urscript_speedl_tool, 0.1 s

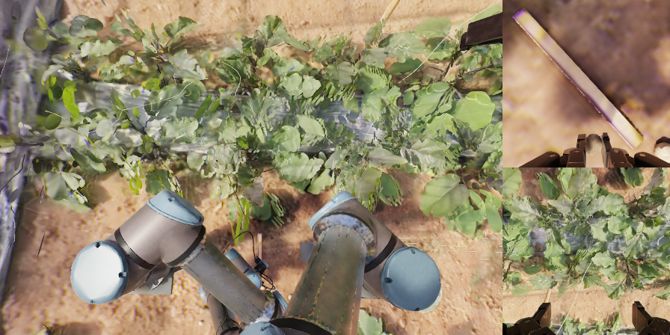R 366 337 288, 2 88 48, -100 2 0, 88. L -4 1416 -181, 0 100 0, 72 0 -70, 19. Camera 1470, -1 97 25, 100 1 0

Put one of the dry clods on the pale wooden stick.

speedl(in_tool([0.000, 0.000, 0.000, 0.00, 0.00, 0.00]), a=5) # right
rq_move(0) # right
speedl(in_tool([0.274, -0.073, 0.009, 0.01, -0.01, -1.29]), a=5) # left
rq_move(255) # left
